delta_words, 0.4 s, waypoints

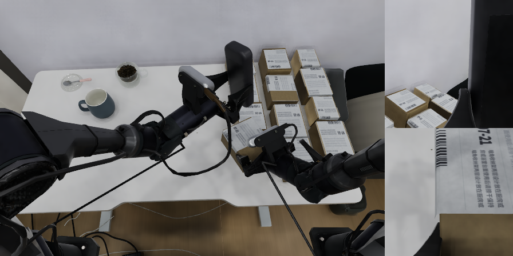R 153 612 260, -33 73 60, 88 1 47, 87. L 87 414 338, 79 -5 62, 59 -23 -77, 62. Camera 770, -2 88 48, 100 3 0

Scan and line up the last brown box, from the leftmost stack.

R right 20 down 40 near 20 tipnear 4 cw 19 tipright 1 close 22 L left 30 away 70 tipaway 2 ccw 8 tipleft 2 close 17
